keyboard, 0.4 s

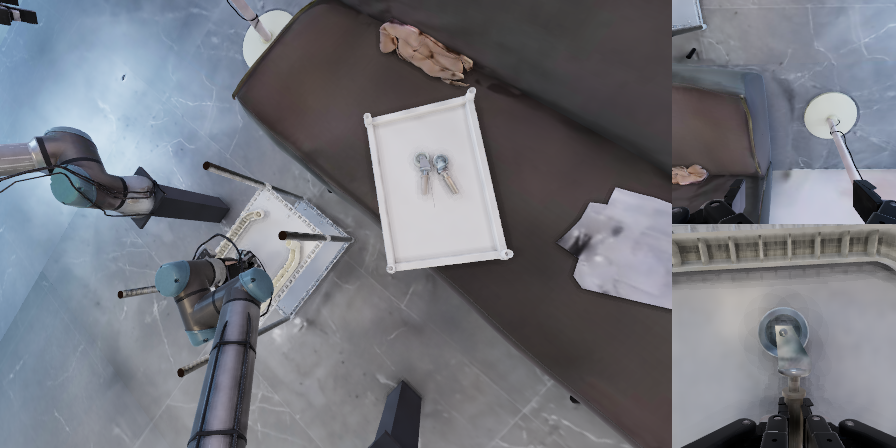R -533 812 -71, 3 100 1, 70 -3 72, 11. L -790 352 490, 31 88 36, -77 1 64, 88. Camera 875, -31 95 7, 95 31 0

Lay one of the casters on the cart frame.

R> f4 x11
